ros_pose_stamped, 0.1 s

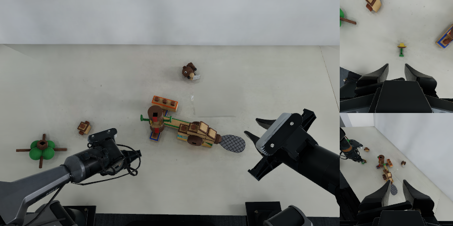R 186 -180 365, 66 41 -63, 68 -68 27, 29. L 169 179 85, 11 13 -99, 35 -93 -9, 39. Camera 2 2 849, 42 1 -91, 1 -100 0
right_pose: {position: {x: 0.1856, y: -0.1796, z: 0.3654}, orientation: {x: -0.811, y: -0.398, z: -0.427, w: 0.042}}
right_gripper: {position: 0.0289}
left_pose: {position: {x: 0.1688, y: 0.1790, z: 0.0850}, orientation: {x: -0.981, y: -0.173, z: -0.065, w: 0.056}}
left_gripper: {position: 0.0390}

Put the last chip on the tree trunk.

right_pose: {position: {x: 0.1856, y: -0.1798, z: 0.3653}, orientation: {x: -0.811, y: -0.398, z: -0.427, w: 0.041}}
right_gripper: {position: 0.0293}
left_pose: {position: {x: 0.1771, y: 0.1722, z: 0.0668}, orientation: {x: -0.976, y: -0.177, z: -0.128, w: 0.026}}
left_gripper: {position: 0.0393}
